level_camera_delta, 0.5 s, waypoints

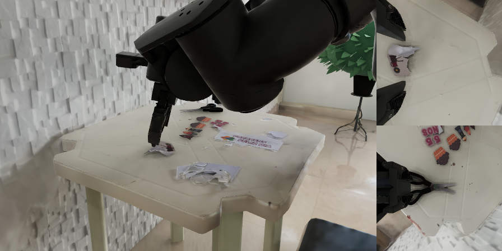R 105 270 1024, -40 90 -16, -37 0 93, 0. L -79 284 672, -22 97 3, 9 -1 100, 82. Camera 305, 0 34 94, 100 0 0

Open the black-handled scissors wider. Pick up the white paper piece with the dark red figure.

R497502504501499499500 L499503501499498498500
